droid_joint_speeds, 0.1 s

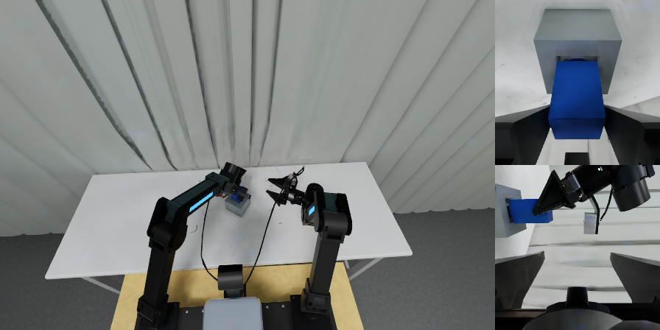R joints -10 121 47 73 -71 90, 431 -158 213, 48 88 -1, 3 -1 100, 83. L joints -30 126 96 -31 2 3, 461 -18 139, 40 -27 -87, 55 83 0, 48. Camera -97 -37 1002, 64 -3 -77, -5 -100 0

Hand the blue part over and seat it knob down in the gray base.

[0.00, 0.00, 0.00, 0.00, 0.00, 0.00, 0.01, 0.01, -0.02, -0.02, 0.03, 0.00, 0.01, 0.31]
